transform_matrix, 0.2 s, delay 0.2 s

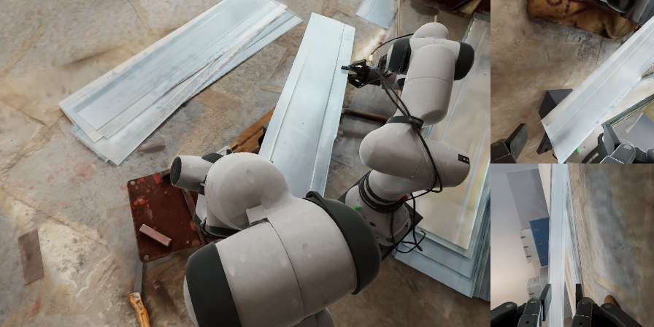R 489 -705 130, 88 42 -20, -27 11 -96, 32. L 225 -4 318, -32 -67 -67, 39 -74 55, 86. Camera -11 314 1221, 35 -30 -89, -64 -77 1
right matrix: 0.383 -0.270 0.884 0.489 -0.900 0.109 0.423 -0.705 -0.210 -0.957 -0.201 0.130; gripper: 0.032
left matrix: 0.863 0.390 -0.323 0.225 0.085 -0.740 -0.667 -0.004 -0.499 0.548 -0.672 0.318; gripper: 0.086

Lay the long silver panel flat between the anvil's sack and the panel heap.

right matrix: 0.378 -0.263 0.888 0.489 -0.901 0.115 0.417 -0.706 -0.212 -0.958 -0.193 0.129; gripper: 0.000
left matrix: 0.863 0.390 -0.321 0.226 0.086 -0.741 -0.666 -0.004 -0.498 0.547 -0.673 0.318; gripper: 0.025
